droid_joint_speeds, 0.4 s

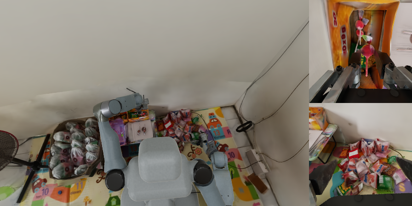R joints -122 68 69 136 27 -27 -30, 303 -311 386, 78 26 -57, 32 -95 0, 101. L joints 131 81 -56 -78 -83 28 29, 558 118 304, 11 1 -99, -98 -15 -11, 22. Camera -86 18 1635, 48 -3 -88, -8 -100 -1

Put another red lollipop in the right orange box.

[0.00, 0.00, 0.00, 0.00, 0.00, 0.00, 0.00, 0.00, 0.26, 0.06, -0.05, 0.27, 0.06, -0.01, 0.01, 1.00]
